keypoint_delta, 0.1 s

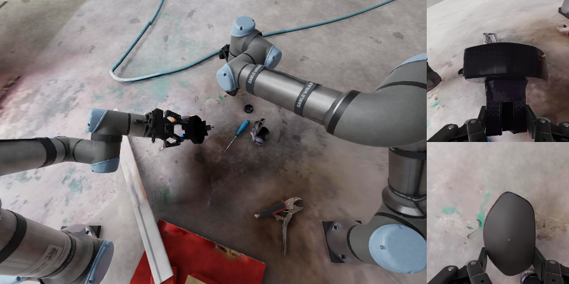R 95 709 582, -1 100 0, 92 1 40, 60. L -98 646 321, 83 55 15, 1 25 -97, 52. Camera 785, 0 92 39, 100 0 0

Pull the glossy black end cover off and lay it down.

R494547507541501516466499484 L500500500500490539500510461
